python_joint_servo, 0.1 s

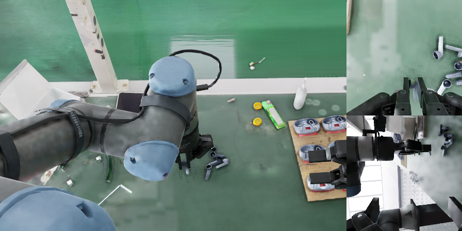R joints -89 -113 -146 0 168 11, 347 -169 151, 2 98 -20, -1 -20 -98, 88. L joints -103 -103 -125 -43 90 -25, 414 71 37, -1 1 -100, 19 -98 -1, 13. Camera -1 2 879, 54 10 -84, 5 -100 -9
right.servo_j([-1.550, -1.968, -2.544, 0.004, 2.931, 0.193])
right.gripper.move(0.088)
left.servo_j([-1.800, -1.794, -2.175, -0.747, 1.577, -0.437])
left.gripper.move(0.013)

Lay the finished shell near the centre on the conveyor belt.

left.servo_j([-1.803, -1.791, -2.172, -0.747, 1.574, -0.441])
left.gripper.move(0.000)
